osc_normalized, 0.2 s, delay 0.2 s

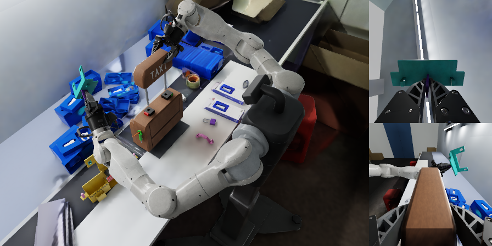R 518 -43 473, 3 90 -44, 100 -3 0, 60. L 655 261 441, 79 -44 44, 53 13 -83, 4. Camera -124 705 1227, 36 -53 -77, -83 -56 0

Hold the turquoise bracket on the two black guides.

[0.000, 0.000, 0.000, 0.000, 0.000, 0.000, 0.53, -0.129, -0.197, -0.079, 0.327, -0.103, 0.201, 1.00]
